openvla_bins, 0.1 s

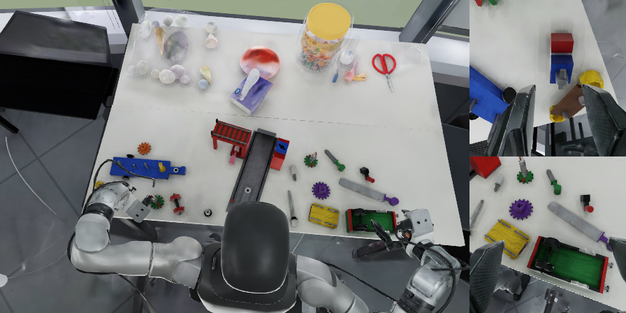R 401 159 818, -25 -46 85, 95 -26 14, 86. L -336 131 951, -22 23 95, -59 75 -32, 36. Camera 993, 2 -39 -92

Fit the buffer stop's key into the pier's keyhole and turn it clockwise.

128 128 128 128 128 128 255 128 128 128 128 128 128 111
